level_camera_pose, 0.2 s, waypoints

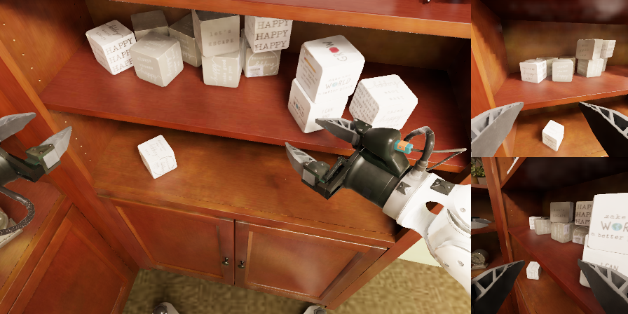R 114 390 334, -69 12 72, 72 0 69, 83. L -315 392 361, 41 17 90, 91 0 -42, 83. Camera 752, 0 80 60, 100 0 0
R529598333431512572572500569083 L421598340541517590591500458083

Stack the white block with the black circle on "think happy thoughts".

R523602332428512568568500573084 L421598340541517590591500458084
